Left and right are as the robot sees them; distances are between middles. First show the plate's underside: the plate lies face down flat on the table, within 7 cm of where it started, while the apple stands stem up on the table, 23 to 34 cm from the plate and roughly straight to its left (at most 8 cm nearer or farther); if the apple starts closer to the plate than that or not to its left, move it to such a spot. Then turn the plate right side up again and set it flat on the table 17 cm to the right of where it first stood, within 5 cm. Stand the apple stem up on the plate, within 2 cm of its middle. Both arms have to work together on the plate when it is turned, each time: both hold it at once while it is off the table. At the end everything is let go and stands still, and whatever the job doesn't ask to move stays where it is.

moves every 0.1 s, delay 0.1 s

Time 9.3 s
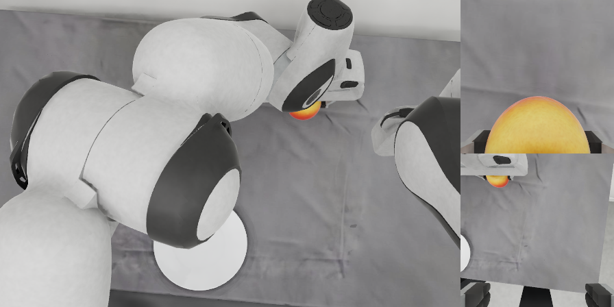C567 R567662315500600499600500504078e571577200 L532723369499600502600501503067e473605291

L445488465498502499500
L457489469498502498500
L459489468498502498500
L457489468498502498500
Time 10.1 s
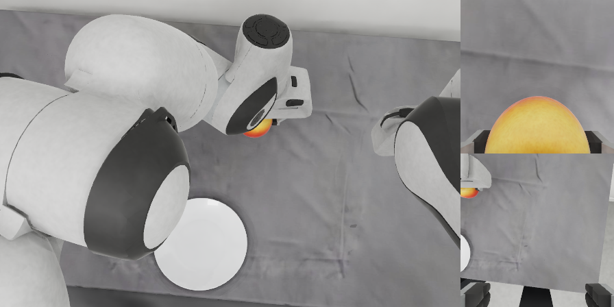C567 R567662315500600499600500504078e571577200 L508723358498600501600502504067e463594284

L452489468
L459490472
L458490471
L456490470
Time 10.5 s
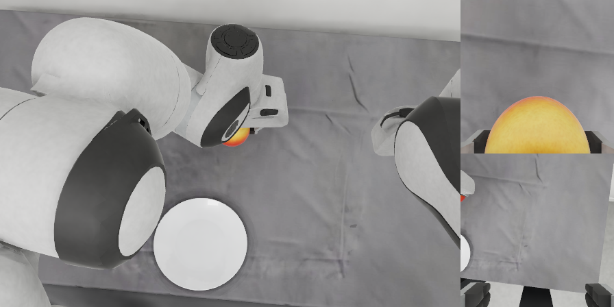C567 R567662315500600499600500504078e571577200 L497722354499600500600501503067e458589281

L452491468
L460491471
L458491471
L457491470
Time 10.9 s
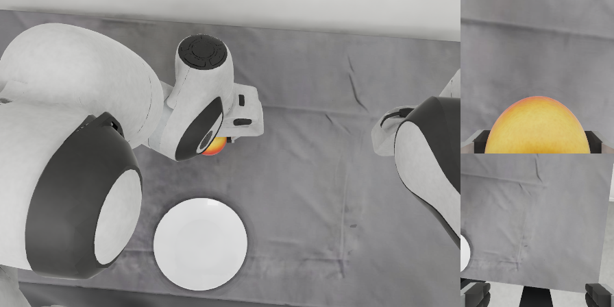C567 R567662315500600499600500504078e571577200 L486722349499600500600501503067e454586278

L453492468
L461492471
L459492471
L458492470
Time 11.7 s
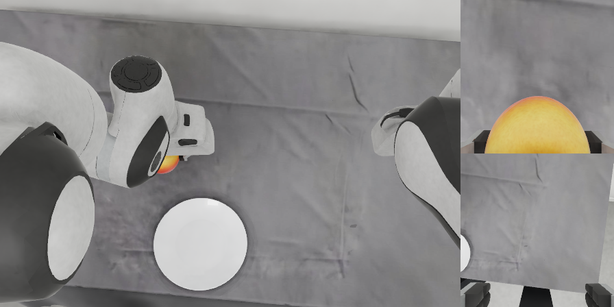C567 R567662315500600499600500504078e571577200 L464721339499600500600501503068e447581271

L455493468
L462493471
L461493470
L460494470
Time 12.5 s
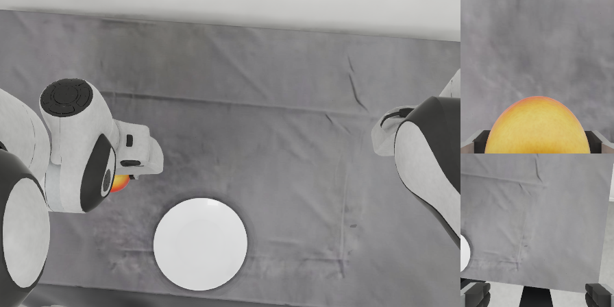C567 R567662315500600499600500504078e571577200 L441721330499600500600501503068e441578264

L457495468
L465495471
L464495470
L463495470
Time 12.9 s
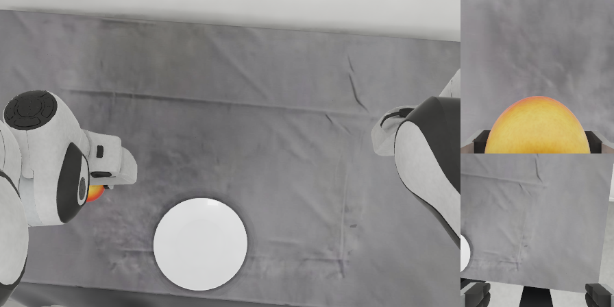C567 R567662315500600499600500504078e571577200 L430721325499600500600501503068e438577262

L459495468
L468496472
R496502500500498500500 L470504472
R491505500500496500500 L472513473
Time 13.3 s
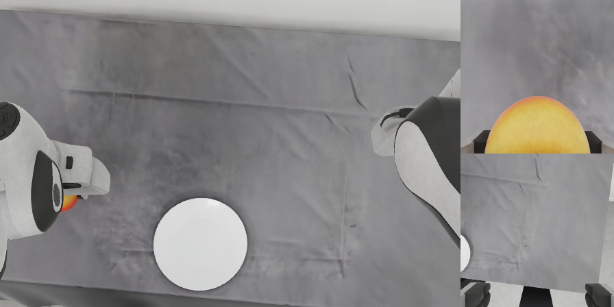C567 R567662315500600499600500504078e571577200 L419721320499600500600501503068e435576260

R481511501500491500500 L481523477
R471517501500486500500 L489531481
R462524501500482500500 L497530485
R457529501499479501500 L500526488
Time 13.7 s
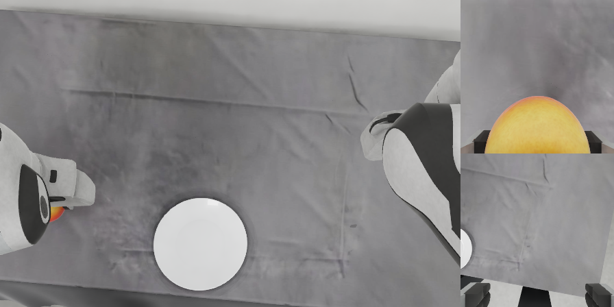C567 R563663315501600500599499512078e572576201 L413725316499600501600501504068e432578263

R463526501499482501500 L500518491
R464527501499481501500 L499511493
R463527502499480501500 L498507494
R468524501499483501500 L498504494
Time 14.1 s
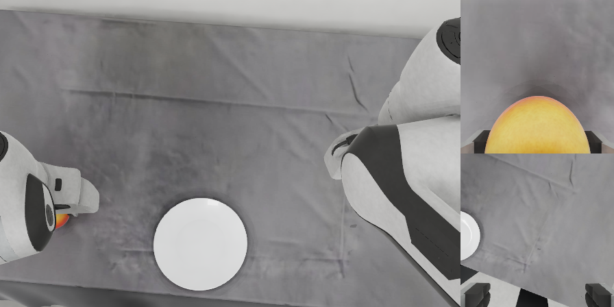C567 R552670315501600500595499531078e573575206 L414730315500600500600500504068e430581268

R465525501499482501500 L499504493
R462527501499480501500 L499504493
R469523501499483501500 L499504493
R466526500499481501500 L499503493500503500514
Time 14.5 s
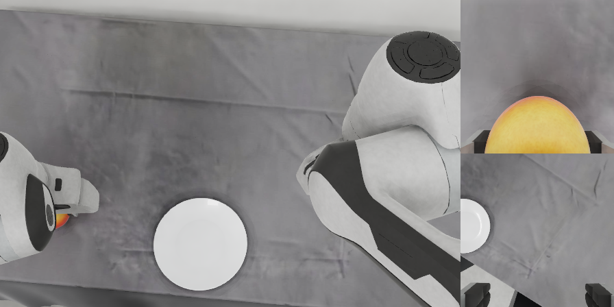C567 R542676315501600500588499548078e573573212 L413731315500600500600500504068e429581269

R464528501499479501500 L499502493500503500511
R471523501499483501500 L499502493499503500508
R468525500499482501500 L500502492
R465526501499479501500 L500502493
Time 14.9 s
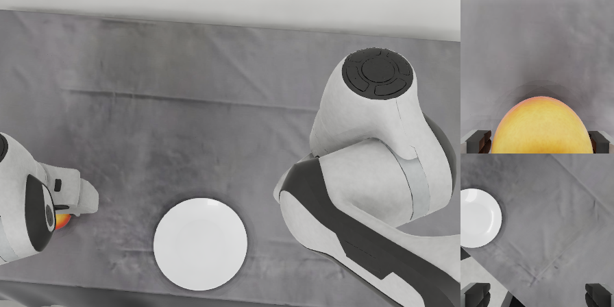C567 R533682315501600501577499563078e572571220 L413731315500600501600500503077e429582269

R461528501499476501500 L501497494
R458530500498474501500 L502492495
R458531500498474501500 L502478496
R459532500498473501500 L502465496
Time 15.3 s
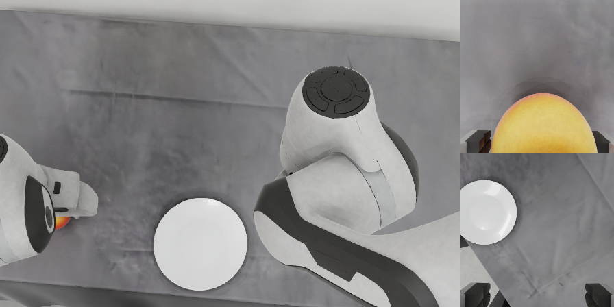C567 R523689314501600501560499580078e569570228 L413731315500600500600500501077e430581268

R463531500498475500500 L507452495499497499500
R466529499498476500500 L513443495499494497500
R473524500499481500500 L515448493499494497500
R474524500499479500500 L526463492498489495495
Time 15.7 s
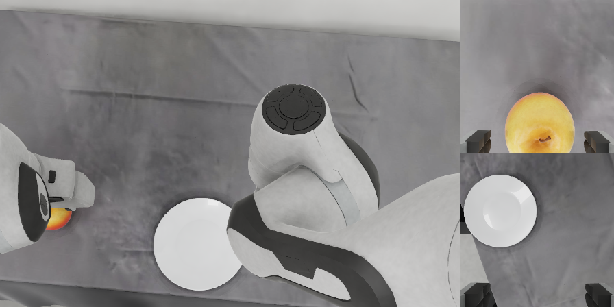C567 R513696312500600500539500592078e564571237 L414722316500600499600500504077e433577260

R474525499500477500500 L536478490496483493495
R473527496500474500500 L546491490494478491494
R473529494500473500500 L553498493493476490494
R474529493499472500500 L555500495492475490495
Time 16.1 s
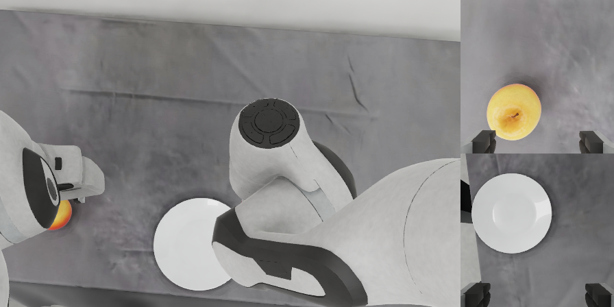C567 R507702311500600501518499598078e559572244 L422716315507600497598493518065e439573252

R475529493499472500500 L554500496492475489494
R477528493499472500500 L553500497492474489494
R479528492500473500500 L552500499492474489494
R481527490500473500500 L553501501492474489494
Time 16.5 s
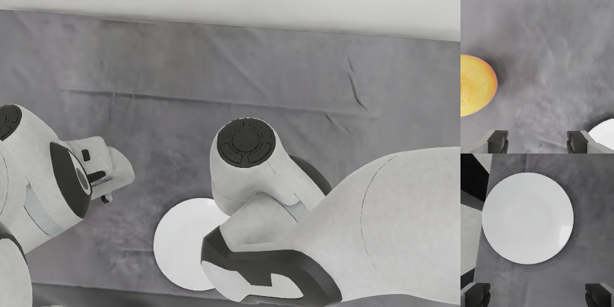C567 R501709308500600500491500600078e554574250 L437717314518598494590486540051e442573253

R482527489500472500500 L553502503492474489494
R484526488501472501500 L554503504492474489494
R486525488502473502500 L555503504491474488495
R488524488504474505500 L555506504491474488495
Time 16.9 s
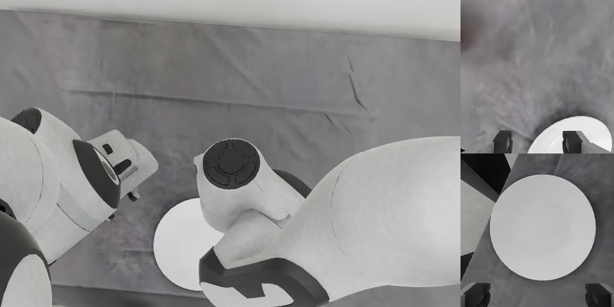C567 R497715304499600501464499593078e550576255 L451718314529596495576480562036e445574254

R491523487506475507500 L556509504491474487494
R495521485507476508500 L547521504493479489494
R498519485508478508500 L538530504494484491494
R500515488506483506500 L525529505496489494494
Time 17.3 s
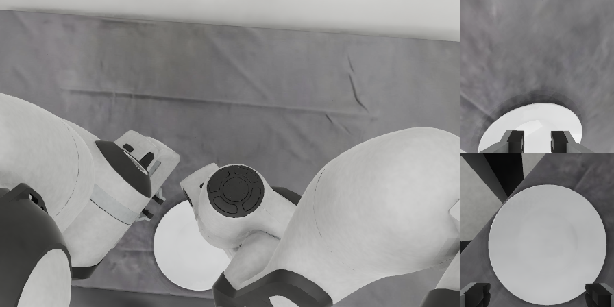C567 R493720301492599507443490581078e547578260 L465721314540592497558478579024e447576260

R501514488507482506500 L516530506497494496494
R501513488508481506500 L510529507499497497495
R502511490506485505500 L509520508500498498494
R503511489505486503500 L508516507500499498495
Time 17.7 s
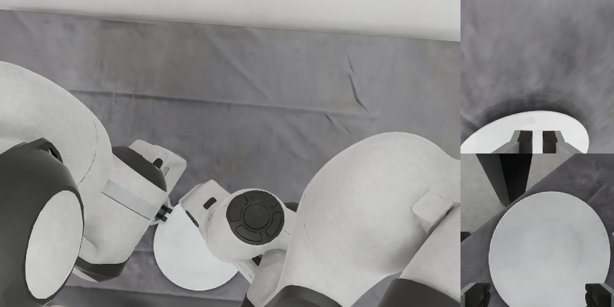C567 R493723298483598512431479569078e542580261 L468730314542591496552480583005e446580270

R504510490505485502500 L509512507
R505509492504486501500 L508510507
R505508492503488500500 L508509507501499498500
R504506495502492499500 L508510506
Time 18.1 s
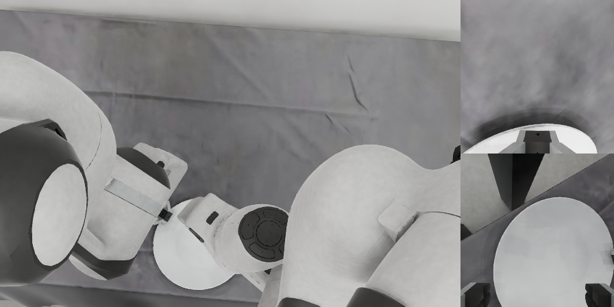C567 R494725296479597514423475559078e538582260 L468733315542591496552480583000e446583275

R503505497501495500500 L508512505
R502504498501497500500 L508514505
R503503498 L508514504
R503504498 L509514503
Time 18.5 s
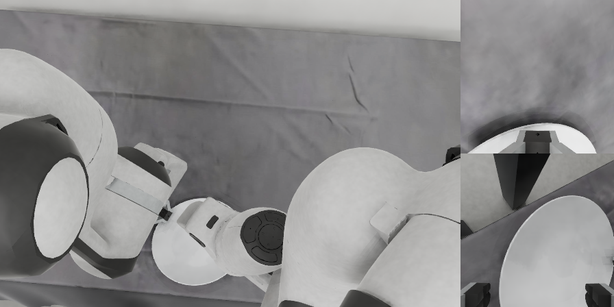C567 R494726295479597515421474555078e537582260 L467734315541591497552479583000e445584276

R502503497 L509513502500499497500
R501503498 L509513502499499497500
L509512501499499497500
L510512501499499497500
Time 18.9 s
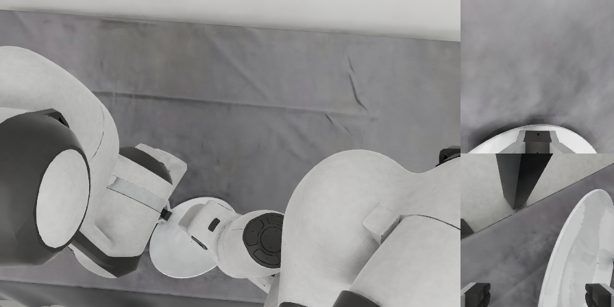C567 R494727295479597515420474554078e536583260 L467736316541591497552479583000e445585278

L510513501499499497500
L510513501499499497500
L510514501499499497500
L510514501498499497500
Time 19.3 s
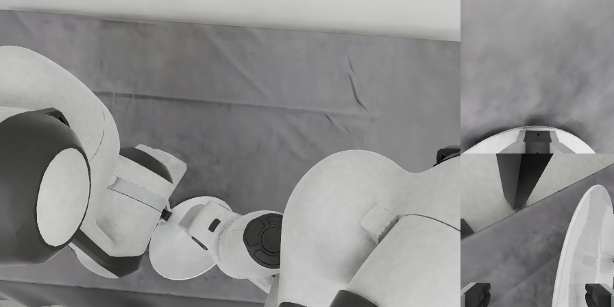C567 R495727295478597515420474554078e535583260 L467736316541591498552478583000e445586278

L510514501498499497500
L510514501498500497500
L510514501498500497500
L510514501498500497500
L510514501498500497500
L510514501498500497500
L510514501498500497500
L510515501498500497500
L510516501498500497500
R500499500500500500495 L510516501498500497500
R500499500500500500495 L510517501498499497500
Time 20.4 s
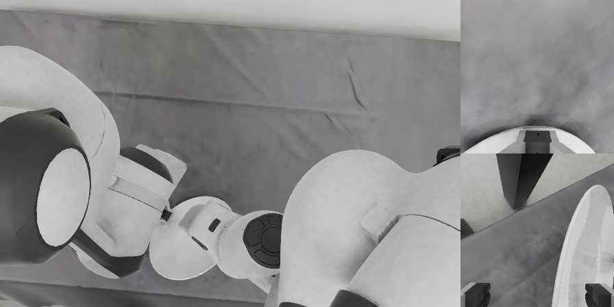C567 R495727295478597515420474554076e535583260 L467736316541591498552478583000e445586278

R500499500500500500494 L510518501498499497500
R500499500500500500494 L510519501498499497500
R500499500500500500495 L509519501498500496500
R501499500500500500494 L509520501498500496500
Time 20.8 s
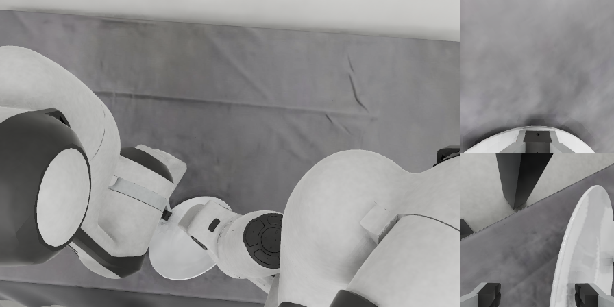C567 R494727295478597515420474554062e535583260 L467736316541591499552478583000e445586278

R501499500500500500494 L509520501498500496500
R500500500 L500500500500500500505
R500500500500500500507 L500500500500500500505
L500499500500500500505
